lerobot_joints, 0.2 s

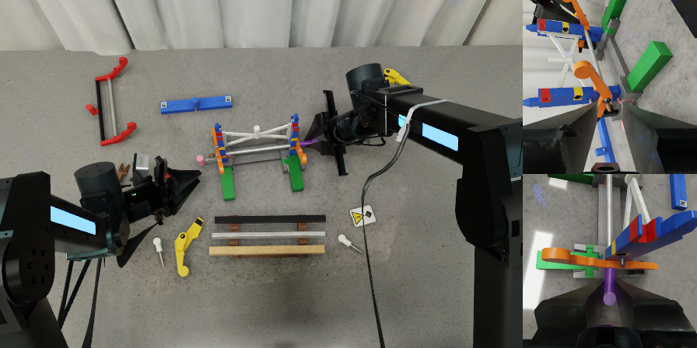R joints 7 142 96 -27 -29 95, 493 -98 63, 19 52 -83, 97 4 25, 11. L joints 5 135 51 41 55 -62, 422 141 86, 48 -78 -40, -35 25 -90, 22. Camera 148 36 761, 37 -4 -93, -9 -100 0
{"right_j1.pos": 7.3, "right_j2.pos": 141.7, "right_j3.pos": 95.9, "right_j4.pos": -26.7, "right_j5.pos": -28.6, "right_j6.pos": 95.0, "right_grip.pos": 13, "left_j1.pos": 4.5, "left_j2.pos": 134.7, "left_j3.pos": 50.5, "left_j4.pos": 41.3, "left_j5.pos": 54.9, "left_j6.pos": -62.5, "left_grip.pos": 26}

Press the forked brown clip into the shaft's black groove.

{"right_j1.pos": 7.3, "right_j2.pos": 141.7, "right_j3.pos": 95.9, "right_j4.pos": -26.7, "right_j5.pos": -28.6, "right_j6.pos": 95.0, "right_grip.pos": 0, "left_j1.pos": 5.4, "left_j2.pos": 132.5, "left_j3.pos": 48.8, "left_j4.pos": 40.4, "left_j5.pos": 49.9, "left_j6.pos": -51.1, "left_grip.pos": 27}
